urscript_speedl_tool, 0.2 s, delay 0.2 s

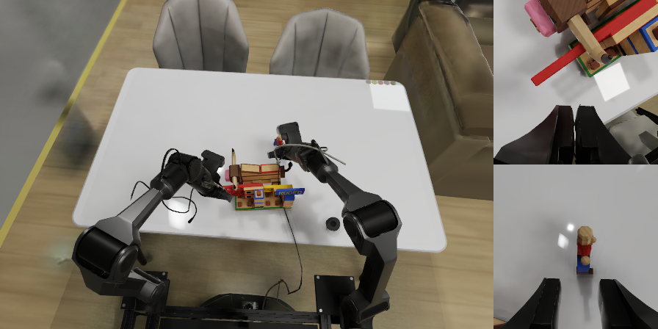R 134 850 566, -18 76 62, 97 2 26, 26. L -90 821 383, 26 96 13, 82 -15 -55, 0. Camera 960, 0 86 51, 100 0 0

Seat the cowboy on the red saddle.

speedl(in_tool([-0.006, 0.002, 0.025, 0.01, -0.01, 0.02]), a=5) # right
rq_move(186) # right
speedl(in_tool([0.000, 0.000, 0.000, 0.00, 0.00, 0.00]), a=5) # left
rq_move(255) # left
